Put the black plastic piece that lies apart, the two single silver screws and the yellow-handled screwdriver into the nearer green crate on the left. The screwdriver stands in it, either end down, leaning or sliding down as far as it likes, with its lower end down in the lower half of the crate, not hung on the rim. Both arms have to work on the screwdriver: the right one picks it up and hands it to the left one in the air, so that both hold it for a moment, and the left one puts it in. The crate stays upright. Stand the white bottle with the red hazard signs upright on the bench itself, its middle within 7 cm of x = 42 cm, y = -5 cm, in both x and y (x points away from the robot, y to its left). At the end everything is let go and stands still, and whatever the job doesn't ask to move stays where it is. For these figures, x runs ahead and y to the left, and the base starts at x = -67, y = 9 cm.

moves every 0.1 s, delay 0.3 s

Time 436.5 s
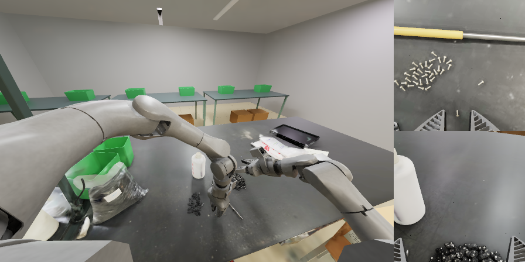C529 R561637374457565563582499557119e600602243 L528674325500600499560499420026e472527320 E500530

L501505501
L501503501
L501502500
hold
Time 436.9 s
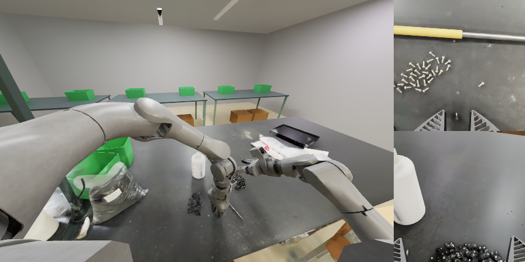C529 R561637374457565563582499557119e600602243 L528676325500600499560499420026e473529320 E500530

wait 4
L499502501500500500489
L499503502500500500489
L499503502500500500495
L499503500
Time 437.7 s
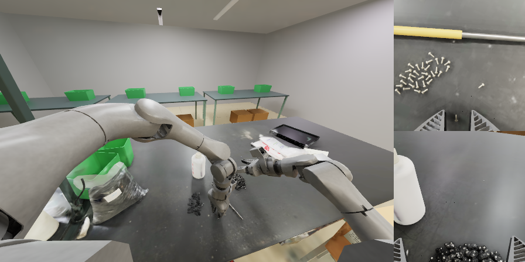C529 R561637374457565563582499557119e600602243 L528677325500600499560499420022e473529320 E500530

L499503499
L500502499
hold
hold
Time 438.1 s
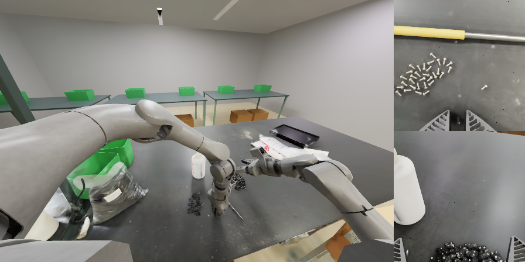C529 R561637374457565563582499557119e600602243 L528678325500600499560499420015e473530320 E500530

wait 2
L500501500500500500495
L500501500500500500495
L500500500500500500495
L500499499500500500495
L500499500500500500495
